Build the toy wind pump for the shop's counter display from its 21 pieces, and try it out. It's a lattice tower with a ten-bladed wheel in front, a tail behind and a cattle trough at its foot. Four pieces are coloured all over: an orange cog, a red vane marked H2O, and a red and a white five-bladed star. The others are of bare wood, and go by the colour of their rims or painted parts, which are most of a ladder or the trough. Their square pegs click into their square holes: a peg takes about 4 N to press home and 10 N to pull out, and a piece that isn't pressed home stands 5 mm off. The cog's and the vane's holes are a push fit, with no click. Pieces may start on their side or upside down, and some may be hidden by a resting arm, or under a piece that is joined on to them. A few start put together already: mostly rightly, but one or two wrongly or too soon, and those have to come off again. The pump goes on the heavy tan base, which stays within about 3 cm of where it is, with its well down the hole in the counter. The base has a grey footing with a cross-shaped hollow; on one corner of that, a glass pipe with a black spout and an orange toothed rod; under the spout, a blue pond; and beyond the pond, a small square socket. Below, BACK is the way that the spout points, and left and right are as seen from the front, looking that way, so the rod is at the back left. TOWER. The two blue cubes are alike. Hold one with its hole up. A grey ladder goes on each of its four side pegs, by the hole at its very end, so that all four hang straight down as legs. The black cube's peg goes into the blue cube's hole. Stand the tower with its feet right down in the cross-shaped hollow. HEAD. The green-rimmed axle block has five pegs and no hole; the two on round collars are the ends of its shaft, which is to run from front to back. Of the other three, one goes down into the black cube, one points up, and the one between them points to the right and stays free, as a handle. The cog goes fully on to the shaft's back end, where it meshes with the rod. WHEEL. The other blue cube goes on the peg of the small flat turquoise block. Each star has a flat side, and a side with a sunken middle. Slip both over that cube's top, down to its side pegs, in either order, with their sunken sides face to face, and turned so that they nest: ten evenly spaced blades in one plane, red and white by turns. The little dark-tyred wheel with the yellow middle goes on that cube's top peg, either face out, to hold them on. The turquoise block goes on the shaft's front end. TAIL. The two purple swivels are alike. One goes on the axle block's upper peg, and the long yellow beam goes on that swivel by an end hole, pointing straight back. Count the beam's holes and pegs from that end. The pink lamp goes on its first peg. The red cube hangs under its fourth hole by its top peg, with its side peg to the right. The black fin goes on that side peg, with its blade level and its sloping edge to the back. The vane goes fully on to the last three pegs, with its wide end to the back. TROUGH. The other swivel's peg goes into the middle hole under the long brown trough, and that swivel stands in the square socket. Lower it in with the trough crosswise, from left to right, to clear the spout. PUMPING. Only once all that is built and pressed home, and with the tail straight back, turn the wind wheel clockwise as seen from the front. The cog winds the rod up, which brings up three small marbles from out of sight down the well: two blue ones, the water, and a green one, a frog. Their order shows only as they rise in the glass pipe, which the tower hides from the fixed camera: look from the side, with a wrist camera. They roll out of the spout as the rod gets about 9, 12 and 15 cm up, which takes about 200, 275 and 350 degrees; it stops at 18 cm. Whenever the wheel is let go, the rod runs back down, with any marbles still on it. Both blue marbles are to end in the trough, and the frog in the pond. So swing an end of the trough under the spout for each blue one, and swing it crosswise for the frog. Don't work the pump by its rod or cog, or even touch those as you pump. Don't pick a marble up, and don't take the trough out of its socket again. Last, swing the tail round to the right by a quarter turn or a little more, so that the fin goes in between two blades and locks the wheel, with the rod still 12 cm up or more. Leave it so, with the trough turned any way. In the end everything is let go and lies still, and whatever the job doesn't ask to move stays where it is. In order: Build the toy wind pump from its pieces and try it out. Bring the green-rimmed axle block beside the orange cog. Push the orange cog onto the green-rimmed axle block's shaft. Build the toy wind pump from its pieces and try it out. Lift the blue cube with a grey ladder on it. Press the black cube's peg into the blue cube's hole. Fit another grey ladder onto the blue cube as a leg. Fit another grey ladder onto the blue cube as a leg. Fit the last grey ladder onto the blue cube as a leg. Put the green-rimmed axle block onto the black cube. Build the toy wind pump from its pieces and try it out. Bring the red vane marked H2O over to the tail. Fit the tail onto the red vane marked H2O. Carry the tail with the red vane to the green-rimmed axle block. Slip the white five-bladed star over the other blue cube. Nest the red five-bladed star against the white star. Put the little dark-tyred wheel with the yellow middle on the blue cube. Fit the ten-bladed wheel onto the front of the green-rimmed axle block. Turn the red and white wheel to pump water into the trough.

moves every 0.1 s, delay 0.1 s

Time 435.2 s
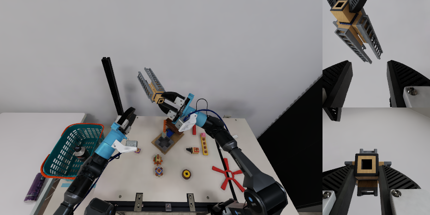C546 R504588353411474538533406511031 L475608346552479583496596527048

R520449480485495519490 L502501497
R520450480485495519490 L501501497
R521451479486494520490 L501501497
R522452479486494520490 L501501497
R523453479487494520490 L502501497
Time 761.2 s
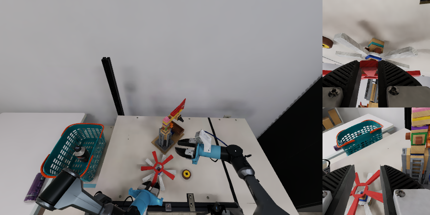C546 R525653334410533528537527589037 L494696298527571565404516522022

R500504499 L497504499505503509490
R500504499 L497503500505503508490
R501504499 L497504500505503508490
R501504499 L497504500505503509490
R501503500 L497502501505502507490
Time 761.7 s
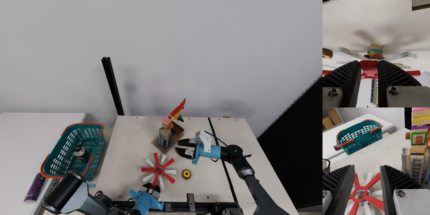C546 R525653333410533527537527589037 L494699297523571567404506527022

R500503500 L497500502504501504490
R500503500 L497498503504501503490
R500503500 L497497503503500502490
R501503500 L497497504503500502490
R501503500 L496497504503500502490
R501503500 L496497504503500502490
R500503500 L497497504503500502490
R500503500 L497497504503500502490
R500502500 L496497504503500502490
R501502500 L496497504503500502490
R501502500 L497497504503500502490
R501502500 L497497504503500502490
L497497504503500502490
R500502500 L496497504503500502490
L496497504503500502490
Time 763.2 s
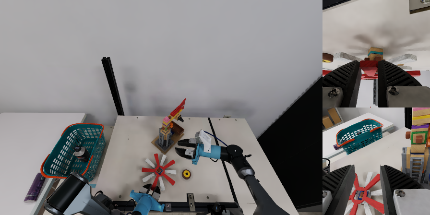C546 R525653333410533527537526589037 L494699297522571567404503528022

L497497503503500501490
L498498502
R500502500 L498498502
L498498503
L498498503
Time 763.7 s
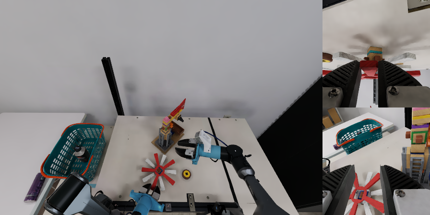C546 R526654334410534528537526589037 L494699297522570568404503528022

L498498503
L498498503
L498498503
L498498503
L498498503
L499499502
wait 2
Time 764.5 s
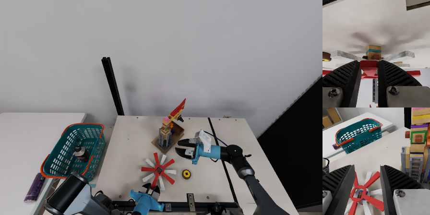C546 R526654333410534527537526589037 L494699297522569569404502528022

hold
L498503502499501501490
L498506503497501501490
L497508504496501502490
L498508502495501501490
L499508501496501501490
L499508500496501500490
L499506500497501500490
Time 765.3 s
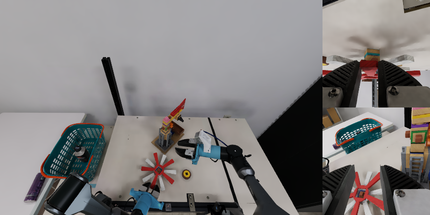C546 R526654333410534527537526589037 L493701299520572567404501528022

L500504499
L500503499
L500502499
L500502499
L500502499
L500502499
L500502499
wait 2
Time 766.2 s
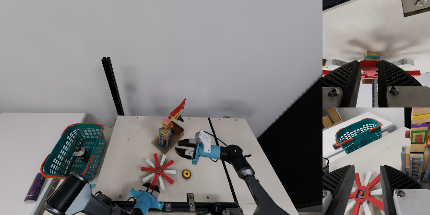C546 R526654333410534527537526589037 L493702298520573566404501529023

hold
hold
hold
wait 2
L500500501498500500490
L500499501497499500490
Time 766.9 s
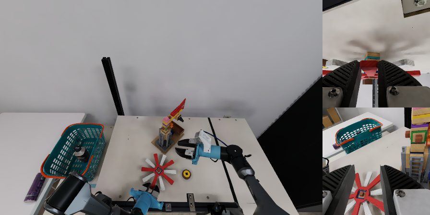C546 R526654333410534527537526589037 L493702299521573565404501529023

L500501501
L500502499
L502502498
L501503499
L501503499
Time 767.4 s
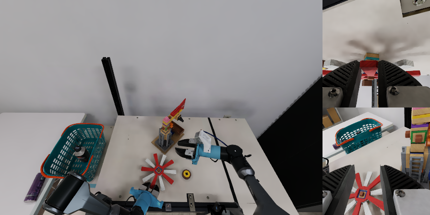C546 R526654333410534527537526589037 L493702299520575563404501529023

L500504499
L500504500
L500505500
L501504500
L501503500
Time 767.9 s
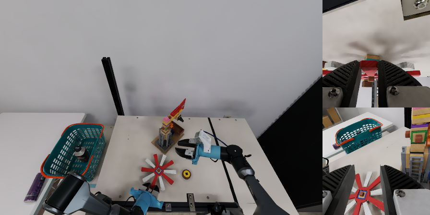C546 R526654333410534527537526589037 L493703298521575563404502529023

L500503500
L500502501
L500502501
L500502500
L500502500
L500502500
L500502501
L500502501
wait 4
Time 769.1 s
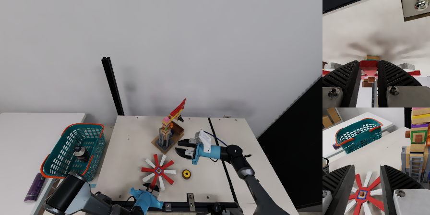C546 R526654333410534527537526589037 L493704299520575563404502529023

hold
hold
hold
L500501500500500500518
L500501500500500500518
L500500499500500500514
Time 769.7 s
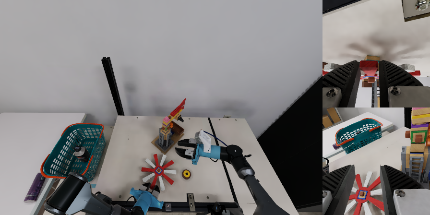C546 R526654333410534527537526589037 L493704299520575563404502528038

hold
hold
hold
hold
R499510494495499497530 L498494494
R498520488491498494530 L496487489
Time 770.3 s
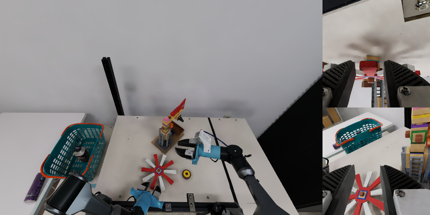C546 R525654333410535527537526589050 L493704299520575563404502529039

R499532482486498489518 L494481484
R500538479483498487500 L494476481
R501529485487499490500 L496481486
R504529485487500488500 L497487491
R506533483486500486500 L498491494
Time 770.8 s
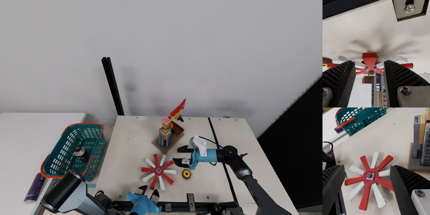C546 R525666326415551516538537585067 L490698293519574564404501528039

R505527487489501488500 L500492495
R508530487489502487500 L501493496
R511534485488502484500 L501494497
R509527488490502487500 L502495498
R513529489491503485500 L502495498
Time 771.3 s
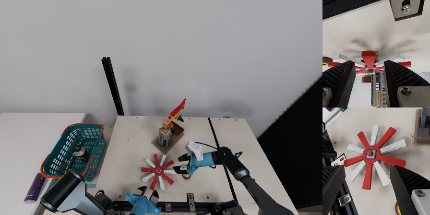C546 R527678318427568506546543578067 L490698293519574564404501528039

R517533488491504482500 L502495498
R514526492493503486500 L502495498
R517526494494505484500 L502495498
R520529494495505481500 L502495498
R525532496497508478500 L501496498
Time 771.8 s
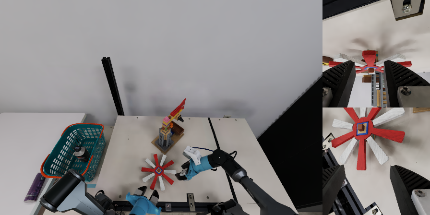C546 R533688313443582501557539573067 L490697292520574564404501528039

R527530500499508478500 L500498499
R521522502500507483500
R518517506503506486500
R516514508504506487500
R515513509505506488500
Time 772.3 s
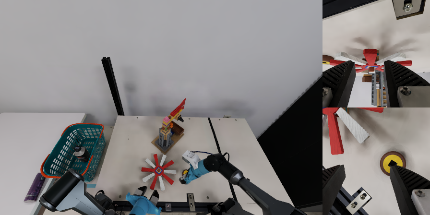C546 R541697312465593505570523568067 L490696292520574564404502528039

R513511509504505490500
R509508507502504494500
R506506507503503495500
R506505508504503494500
R507506509505503494500
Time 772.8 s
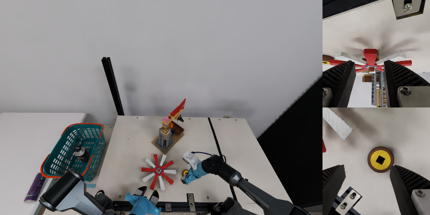C546 R545698314474596511574513565067 L490696292520574564404502528039

R507506510505504494500
R505505509504503495500
R504503508503502496500
R503503506502502497500
R501503505
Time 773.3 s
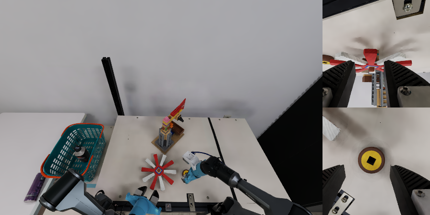C546 R547699316480597516577505564067 L490696292520574564404502528039

R500503504
R500503503
R500503503
R500503503
R500503503
R500503502
R500503502
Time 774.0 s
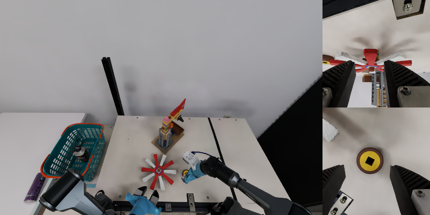C546 R547699317481597517577504563067 L490696292520574564404502528039

R500502502
R500502502
R500502502
R500501502
R500501502
R500501502
R500501502
R500501502
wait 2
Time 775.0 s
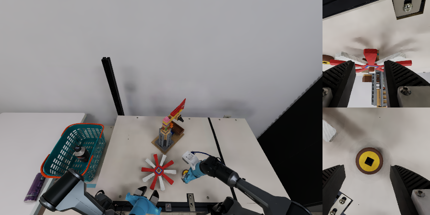C546 R547700317481597517577504563067 L490696292520574564404502528039

hold
hold
R499507502501502500500
R498515503501504500500
R499514501500503500500
R499516500499503500500
